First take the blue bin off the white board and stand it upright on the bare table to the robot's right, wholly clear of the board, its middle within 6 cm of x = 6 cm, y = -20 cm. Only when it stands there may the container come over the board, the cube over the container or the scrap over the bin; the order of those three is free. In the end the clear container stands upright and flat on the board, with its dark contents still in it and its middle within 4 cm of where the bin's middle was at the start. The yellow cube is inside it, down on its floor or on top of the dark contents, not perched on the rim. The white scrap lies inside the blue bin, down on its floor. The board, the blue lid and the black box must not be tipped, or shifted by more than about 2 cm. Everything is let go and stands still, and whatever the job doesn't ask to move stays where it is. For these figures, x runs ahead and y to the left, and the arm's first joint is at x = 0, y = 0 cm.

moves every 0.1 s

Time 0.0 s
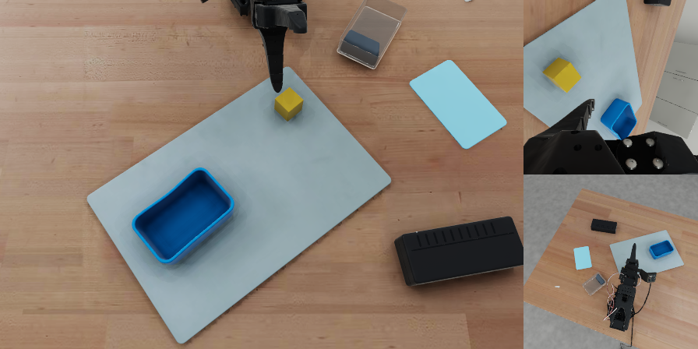C569 R505598309506567426483574565114

R497499496501500503460
R497497491502498506460
R489498482511496513460
R489500482511496512460
R483502474517492515460
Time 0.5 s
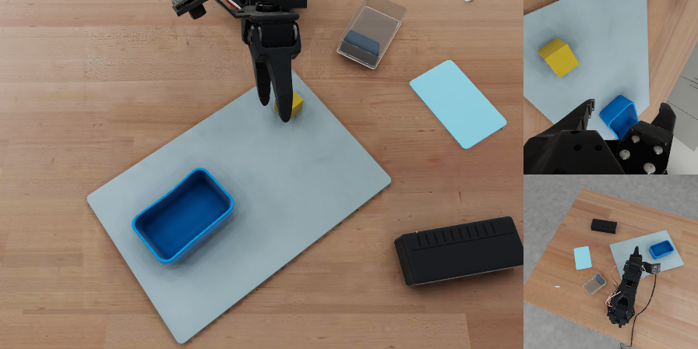C569 R501599304499579438468558575051

R467504463528486520464
R457504456532482518480
R466505467525486511492
R458510467526483508500
R455512469525483505500
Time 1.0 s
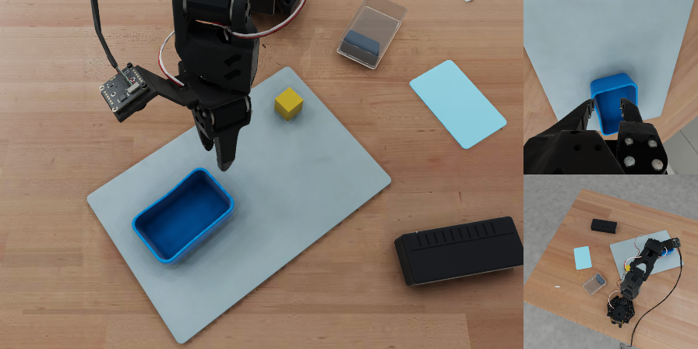C569 R487600290493595469444522580024

R462512477520485502500
R469512483516488501500
R475512488513490500500
R484508493507493500500
R492505496503496500500
